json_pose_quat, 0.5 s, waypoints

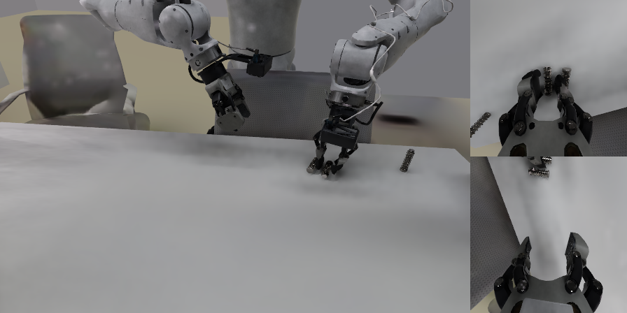R 370 -30 105, 16 54 -83, 96 -28 0, 72. L 411 181 17, 32 -14 -94, -40 -92 0, 25. Camera 992 -5 417, -83 -5 -55, -8 100 2
{"right": {"position": [0.370, -0.030, 0.105], "rotation": [0.174, -0.765, -0.573, -0.236], "gripper": 0.072}, "left": {"position": [0.411, 0.181, 0.017], "rotation": [0.036, 0.964, -0.200, 0.174], "gripper": 0.025}}

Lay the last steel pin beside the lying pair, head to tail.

{"left": {"position": [0.405, 0.187, 0.038], "rotation": [0.040, 0.963, -0.200, 0.178]}}
